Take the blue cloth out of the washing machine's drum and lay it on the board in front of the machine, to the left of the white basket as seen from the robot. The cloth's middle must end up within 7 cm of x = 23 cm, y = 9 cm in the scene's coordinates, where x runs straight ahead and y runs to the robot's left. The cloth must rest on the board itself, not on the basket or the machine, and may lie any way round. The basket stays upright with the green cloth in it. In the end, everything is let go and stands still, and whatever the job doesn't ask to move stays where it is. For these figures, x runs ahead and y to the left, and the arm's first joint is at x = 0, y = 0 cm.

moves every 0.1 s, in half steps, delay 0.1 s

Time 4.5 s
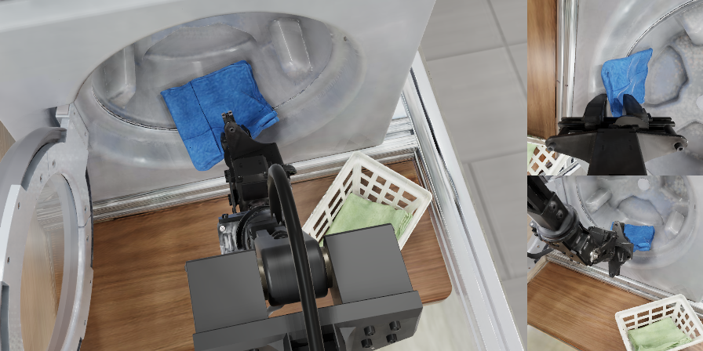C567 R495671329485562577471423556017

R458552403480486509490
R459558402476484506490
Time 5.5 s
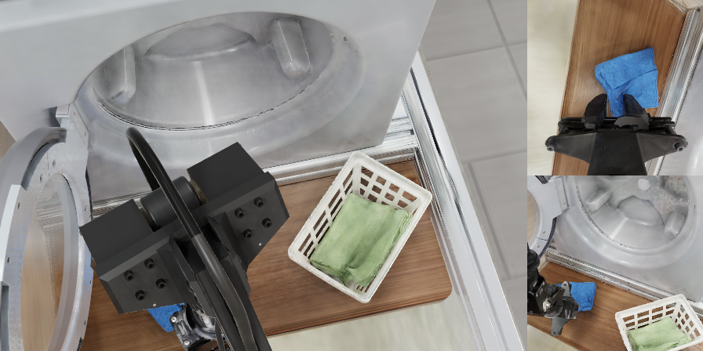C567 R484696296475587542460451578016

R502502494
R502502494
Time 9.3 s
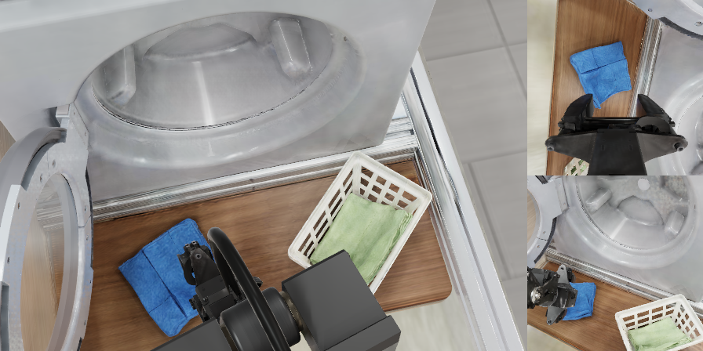C567 R486681298473581552468441574049

hold
hold
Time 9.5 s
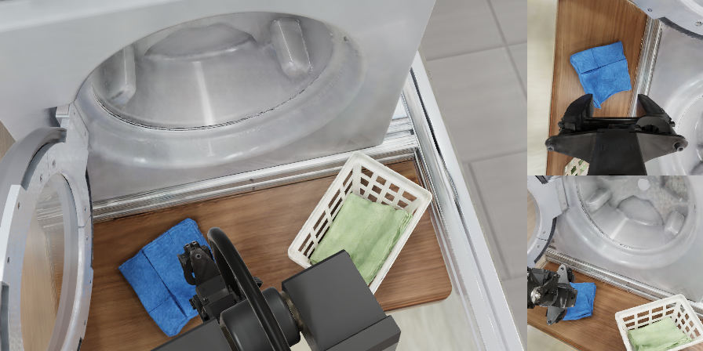C567 R486681298473581552468441574049

done
